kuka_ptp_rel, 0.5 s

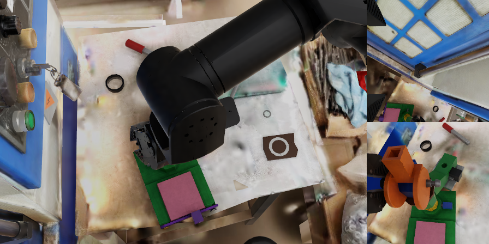R joints -116 -36 108 -114 58 -69 43, 432 -108 196, 44 4 -90, -84 37 -39, 20. L joints 136 39 -172 -118 -164 69 48, 265 234 528, 54 -9 -84, -16 -99 0, 108. Camera 169 35 1039, 26 -26 -93, -71 -71 0

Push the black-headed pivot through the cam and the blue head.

R: PTP_REL {A1 -0.05, A2 -0.26, A3 -0.01, A4 -0.27, A5 -0.02, A6 0.24, A7 0.08}
R: GRIP(35.0)
L: GRIP(107.8)
